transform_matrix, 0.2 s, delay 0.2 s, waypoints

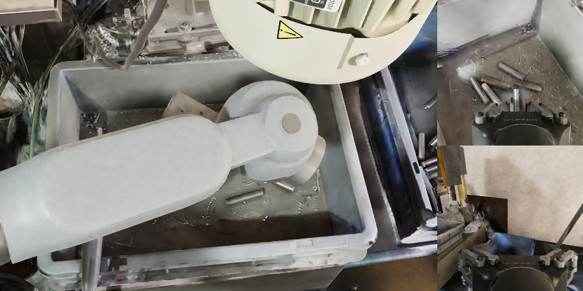R 304 -452 290, 88 38 -28, 39 -92 0, 102. L 480 252 20, 27 36 -89, 90 -43 10, 22. Camera 159 194 730, 46 -1 -89, -2 -100 0
right matrix: 0.257 0.394 0.882 0.304 0.112 -0.919 0.378 -0.452 0.960 0.002 -0.280 0.290; gripper: 0.102
left matrix: 0.345 0.898 0.272 0.480 0.830 -0.427 0.359 0.252 0.439 0.102 -0.893 0.020; gripper: 0.022

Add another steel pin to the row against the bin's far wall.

left matrix: 0.345 0.898 0.272 0.480 0.832 -0.427 0.355 0.252 0.435 0.104 -0.894 0.019; gripper: 0.013
